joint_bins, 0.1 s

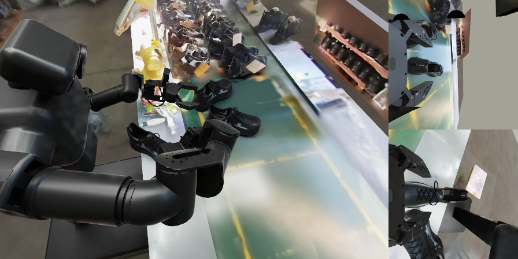R joints -95 -22 129 -79 -16 -61 76, 268 -116 107, -49 -18 -85, -34 94 0, 108. L joints 21 11 7 -132 11 30 -8, 485 223 174, 95 -17 -25, -17 -99 2, 108. Camera 303 -427 864, 13 56 -82, 97 -22 0

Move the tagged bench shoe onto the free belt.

129 124 128 120 134 135 124 245 128 128 128 128 128 128 128 255
